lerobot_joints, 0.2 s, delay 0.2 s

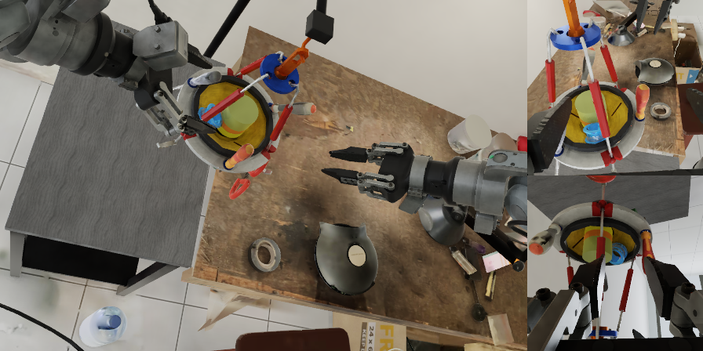R joints 109 43 -143 118 -85 15 39, 411 -131 356, 23 64 -73, -94 34 0, 35. L joints -32 -11 57 -113 -76 21 48, 421 88 398, 19 -88 -43, -98 -22 1, 89. Camera 82 235 926, 40 -37 -84, 11 -89 44
{"right_j1.pos": 108.9, "right_j2.pos": 42.7, "right_j3.pos": -142.9, "right_j4.pos": 117.9, "right_j5.pos": -84.8, "right_j6.pos": 15.1, "right_j7.pos": 39.0, "right_grip.pos": 35, "left_j1.pos": -31.6, "left_j2.pos": -11.4, "left_j3.pos": 57.3, "left_j4.pos": -112.8, "left_j5.pos": -75.8, "left_j6.pos": 21.5, "left_j7.pos": 48.2, "left_grip.pos": 89}

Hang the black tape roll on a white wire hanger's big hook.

{"right_j1.pos": 106.0, "right_j2.pos": 40.7, "right_j3.pos": -145.7, "right_j4.pos": 108.8, "right_j5.pos": -92.0, "right_j6.pos": 10.3, "right_j7.pos": 49.0, "right_grip.pos": 36, "left_j1.pos": -33.2, "left_j2.pos": -11.8, "left_j3.pos": 56.6, "left_j4.pos": -120.3, "left_j5.pos": -73.4, "left_j6.pos": 24.4, "left_j7.pos": 45.2, "left_grip.pos": 89}
